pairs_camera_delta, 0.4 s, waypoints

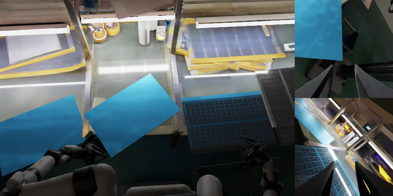R 412 189 1087, -72 -64 26, 49 -74 -46, 39. L -214 276 1184, 84 20 50, 43 30 -85, 39. Camera 1224, 0 -43 -90

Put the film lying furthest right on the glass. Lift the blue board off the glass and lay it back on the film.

R: position x=+62 y=+32 z=+56 rotation rx=-5.0 ry=-27.3 rz=+30.0 grip=+1 | L: position x=-7 y=+16 z=+21 rotation rx=-7.8 ry=+6.7 rz=-20.8 grip=+1
